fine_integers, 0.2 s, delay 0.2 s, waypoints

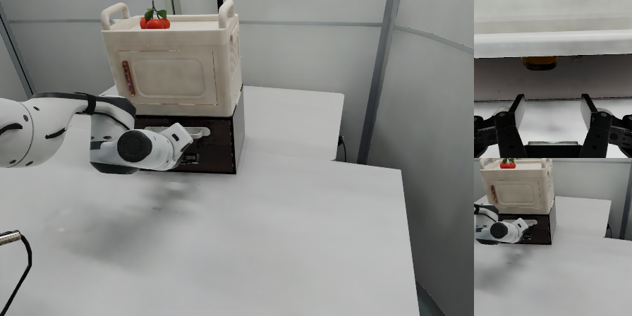R 841 -16 80, 74 23 -63, 29 -96 -1, 65. Camera 144 -566 662, 74 38 -56, 43 -90 -5
84088,-1581,7995,-26933,-3856,-12730,6474

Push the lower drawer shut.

76140,-2847,12590,-26985,-4169,-12587,8900
